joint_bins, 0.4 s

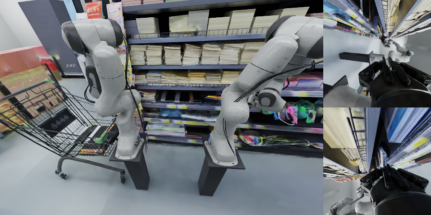R joints -104 18 45 -151 65 110 110, 364 -445 136, 67 70 -26, -18 -18 -97, 10. L joints 39 -14 4 -163 -47 80 -113, 238 244 251, 1 -98 -17, -2 -17 98, 18. Camera -526 -7 689, 80 11 -58, 10 -99 -6

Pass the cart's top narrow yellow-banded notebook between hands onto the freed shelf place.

133 129 138 116 176 145 109 0 137 138 139 148 148 117 129 39
